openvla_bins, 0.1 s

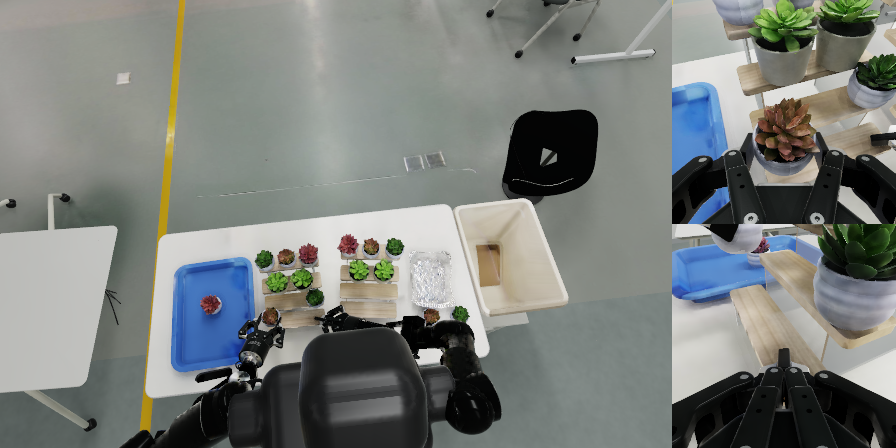R -60 326 1268, -86 -8 51, 32 -86 39, 0. L -211 305 1194, 19 -48 86, 98 20 -10, 60. Camera 1356, -1 -41 -91

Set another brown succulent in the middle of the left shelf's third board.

128 128 128 128 128 128 0 134 125 129 128 129 130 140
